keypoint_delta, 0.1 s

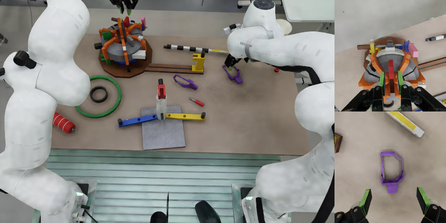R 324 965 695, 1 100 1, 87 -1 49, 82. L -162 821 862, 2 100 7, 96 0 -30, 27. Camera 1036, 1 90 44, 100 -1 0

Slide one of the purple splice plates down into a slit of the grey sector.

R499509500497499499505499503 L500500500504500499496500501
